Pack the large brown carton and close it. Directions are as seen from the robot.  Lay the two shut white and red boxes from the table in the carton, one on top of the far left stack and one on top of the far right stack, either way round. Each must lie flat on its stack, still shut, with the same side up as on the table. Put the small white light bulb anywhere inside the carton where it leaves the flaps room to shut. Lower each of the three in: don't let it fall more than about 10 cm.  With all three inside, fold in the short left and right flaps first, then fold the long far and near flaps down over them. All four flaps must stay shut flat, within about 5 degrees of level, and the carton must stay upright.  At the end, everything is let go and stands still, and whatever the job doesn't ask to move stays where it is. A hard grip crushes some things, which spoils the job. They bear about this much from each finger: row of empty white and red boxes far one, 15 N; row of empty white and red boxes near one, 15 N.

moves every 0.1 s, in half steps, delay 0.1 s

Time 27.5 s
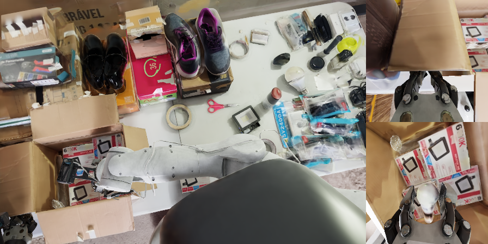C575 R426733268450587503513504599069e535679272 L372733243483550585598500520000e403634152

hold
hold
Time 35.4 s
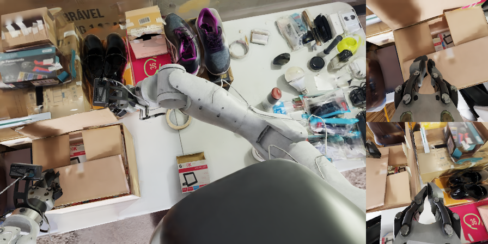C575 R435699312415553500499499600000e561682285 L403712267505567574600500493000e411593202

R505482406500510496500 L486468461504500500512
R505512402499510491500 L472446443507498499528
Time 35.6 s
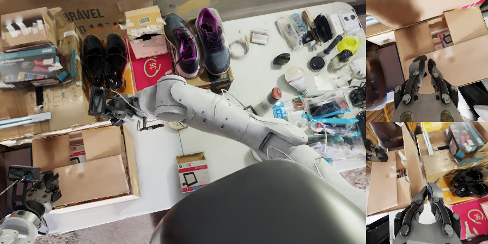C575 R435697304416554504504499600000e561685283 L402709263505566575600500493011e412590199

R501526405499510491500 L467432434511498500520
R497542416499510491500 L461428427511498500531
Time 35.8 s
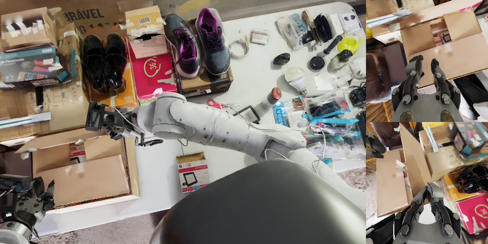C575 R436698298418556507508499600000e561687280 L399704258506563577600499493024e413588196

R495550430498512488500 L463430428509498499521
R497546451498508490500 L468444443506498500522
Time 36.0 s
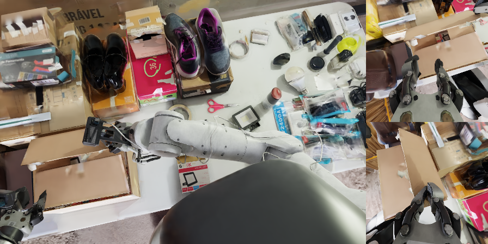C575 R435704289421560512514498599000e560690277 L395694249506559580600499493048e416583190

R499536467 L477456456506498500512
R502530486 L489476476504500502507
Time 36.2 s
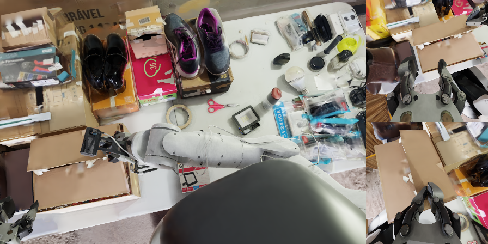C575 R435707285422561512515499599000e560691275 L393690245506557582600499493058e418580188

R505528489 L495494491
R505518498
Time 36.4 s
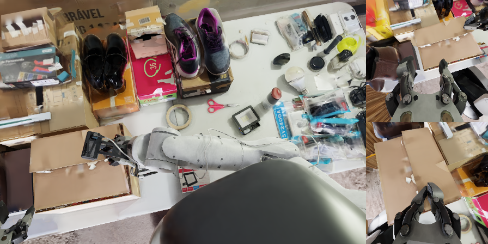C575 R435709284422561512514499599000e560692274 L392689244505557582600500494060e418580187

R504512500
R530484506500502500517
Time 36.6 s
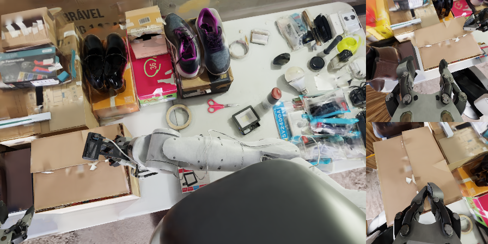C575 R435710284422561512514499599000e561693274 L392689244505557582600500494060e418580187

R557460513499502502517
R581428524502502505540
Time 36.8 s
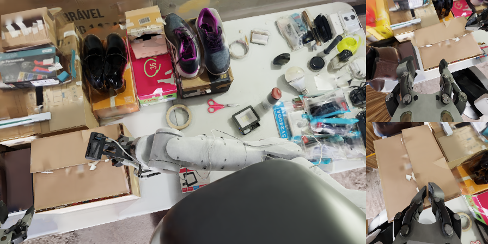C575 R439708284422561512515499599009e564693275 L392689244505557582600500493060e418580187

R595412527501502507530
R583420524501500507532e561498511
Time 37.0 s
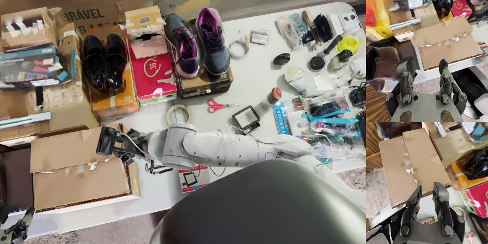C575 R450697287420559512515499599041e572692277 L392689244505557582600500493060e418580187

R567438522502500505519e547496507
R535470510501502503510
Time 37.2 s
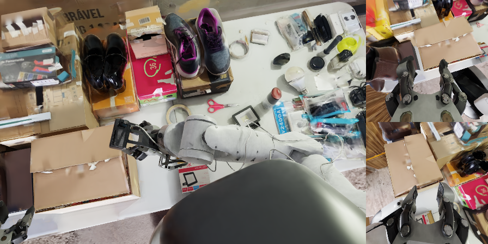C575 R456692289420558513515499599053e576692278 L392689244506557582600500493060e418579187

R510490507
hold
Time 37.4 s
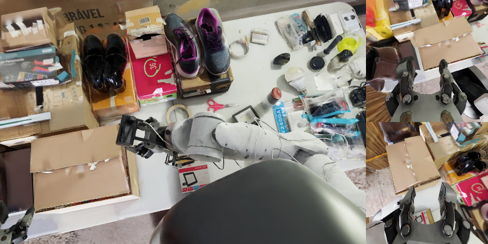C575 R458690290419557514516499599059e578692278 L392689244506557582600500493060e418579187

hold
hold
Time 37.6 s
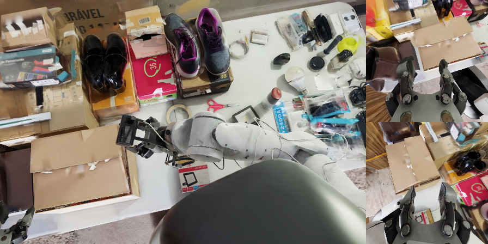C575 R458690290419557514516499599059e578692278 L392689244506557582600500493060e418580187

hold
hold
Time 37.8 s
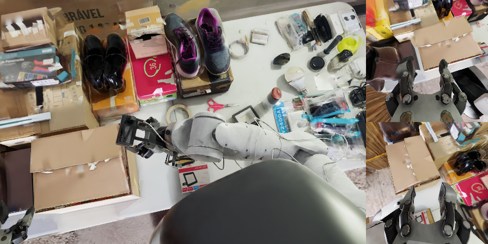C575 R458690290419557514516499599059e578692278 L392689244506557582600500493060e418580187

hold
hold
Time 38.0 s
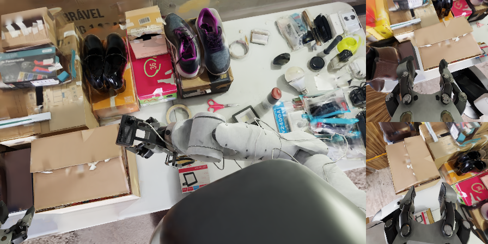C575 R458690290419557514516499599059e578692278 L392689244506557582600500493060e418580187

hold
hold
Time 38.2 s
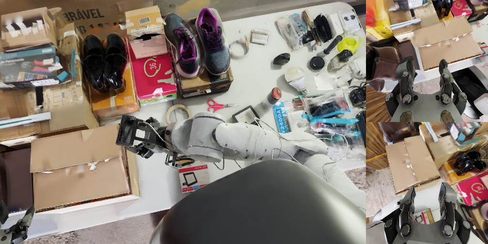C575 R458690290419557514516499599059e578692278 L392689244506557582600500493060e418580187

hold
hold
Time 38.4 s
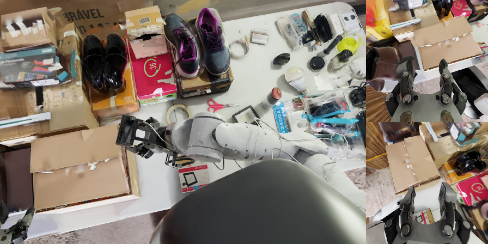C575 R458690290419557514516499599059e578692278 L392689244506557582600500493060e418580187

hold
hold
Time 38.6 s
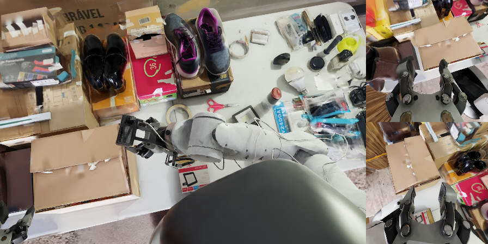C575 R458690290419557514516499599059e578692278 L392689244506557582600500493060e418580187

done
